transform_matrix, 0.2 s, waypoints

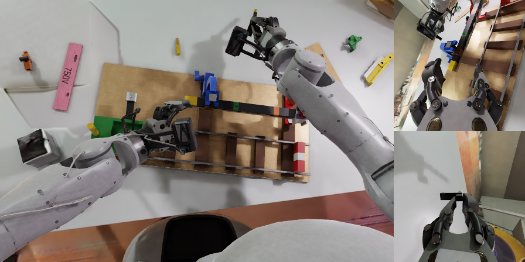R 648 -92 100, 84 22 -49, 53 -17 83, 14. L 364 107 126, 52 -78 -35, -79 -29 -54, 71. Camera 155 195 868, 23 -14 -96, -3 -99 14
right matrix: -0.098 0.532 0.841 0.648 0.959 -0.174 0.222 -0.092 0.265 0.829 -0.493 0.100; gripper: 0.014
left matrix: -0.323 -0.793 0.517 0.364 -0.553 -0.285 -0.783 0.107 0.768 -0.539 -0.346 0.126; gripper: 0.071

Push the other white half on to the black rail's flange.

right matrix: -0.092 0.533 0.841 0.647 0.954 -0.195 0.227 -0.088 0.285 0.824 -0.490 0.100; gripper: 0.000
left matrix: -0.321 -0.793 0.517 0.364 -0.553 -0.286 -0.782 0.107 0.769 -0.538 -0.347 0.126
